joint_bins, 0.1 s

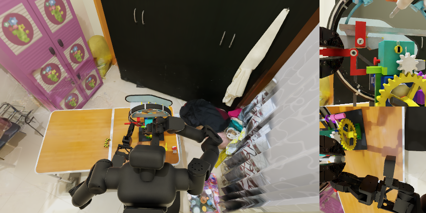R joints -58 -34 60 -127 27 -12 88, 340 43 374, 17 39 -91, -6 92 38, 14. L joints 18 37 -34 -124 -72 34 8, 434 154 299, 98 -19 0, 0 0 -100, 16. Camera -142 -42 1521, 52 -1 -85, 2 -100 2

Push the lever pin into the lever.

125 127 131 128 127 129 126 0 127 127 127 128 127 128 127 0
